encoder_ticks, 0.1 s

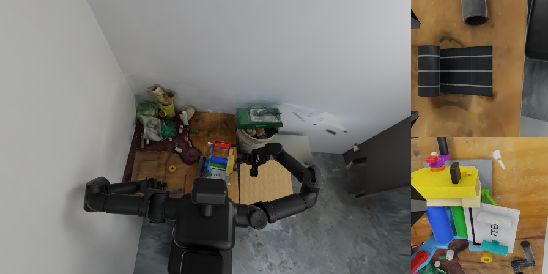R joints 71 -112 -56 -103 24 -48 19, 370 -190 239, 4 62 -79, 7 78 62, 0. L joints -16 101 -71 -137 -72 -4 -42, 195 363 76, 27 6 -96, -17 99 2, 89. Camera -85 14 1424, 47 2 -88, 9 -100 2
2858,775,1416,873,2317,1506,2264,0,1868,3197,1242,491,1230,2003,1570,89

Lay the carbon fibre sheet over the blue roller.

2858,775,1416,873,2317,1506,2264,0,1870,3167,1245,533,1232,1985,1586,90
